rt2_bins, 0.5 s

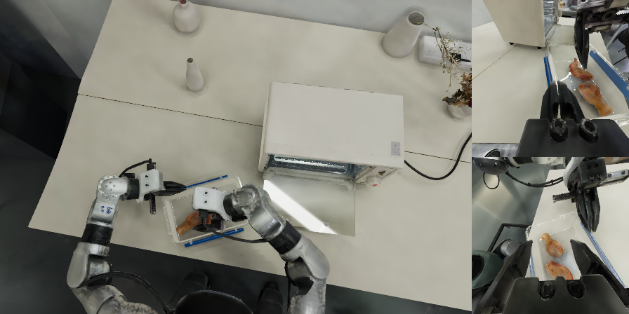R 241 103 91, -28 76 -59, 96 22 -17, 57. L 300 157 70, 27 -87 -41, -95 -31 3, 0. Camera 157 -8 928, 28 6 -96, 20 -98 0

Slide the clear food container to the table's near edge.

0 128 131 127 128 132 129 78 128 127 129 129 127 121 255
